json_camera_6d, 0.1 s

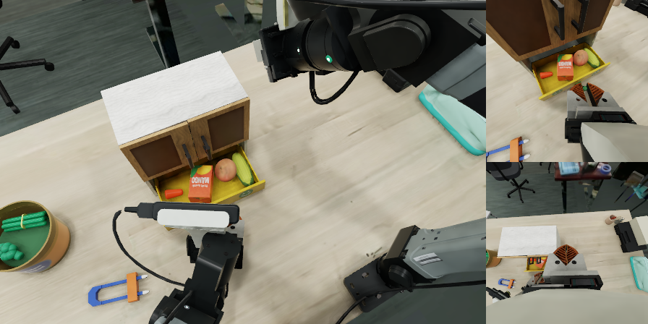R 46 -175 465, -30 -30 91, 92 -35 18, 0. L -44 118 639, 6 -45 89, 100 7 -3, 14. Camera 659, 0 -46 -89
{"right": {"position": [0.046, -0.175, 0.465], "rotation": [-0.267, -0.886, -0.378, 0.917, -0.354, 0.183], "gripper": 0.000}, "left": {"position": [-0.044, 0.118, 0.639], "rotation": [0.044, -0.893, -0.448, 0.997, 0.066, -0.034], "gripper": 0.014}}

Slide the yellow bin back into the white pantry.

{"right": {"position": [0.046, -0.175, 0.465], "rotation": [-0.267, -0.886, -0.378, 0.917, -0.354, 0.183], "gripper": 0.000}, "left": {"position": [-0.051, 0.099, 0.646], "rotation": [0.048, -0.887, -0.459, 0.996, 0.075, -0.041], "gripper": 0.000}}
